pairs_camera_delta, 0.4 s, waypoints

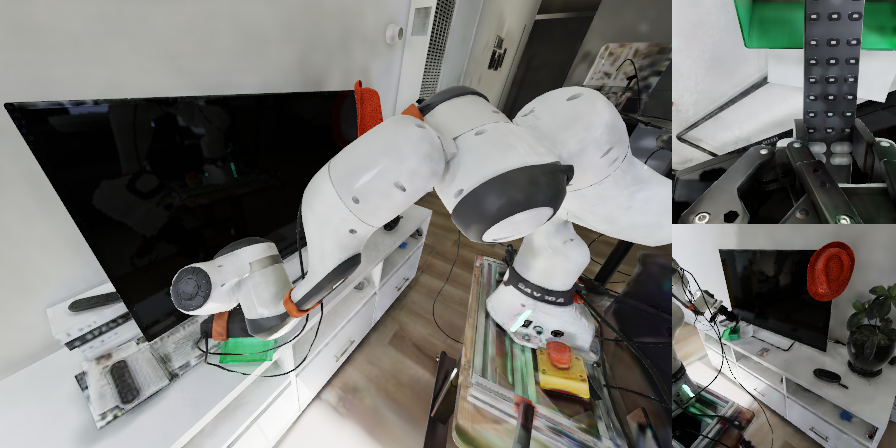R -238 191 712, -6 27 96, -100 1 -6, 36. Camera 678, 3 -85 -53

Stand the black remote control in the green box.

position x=-4 y=+26 z=+15 rotation rx=-0.8 ry=-0.1 rz=+0.0 grip=-36
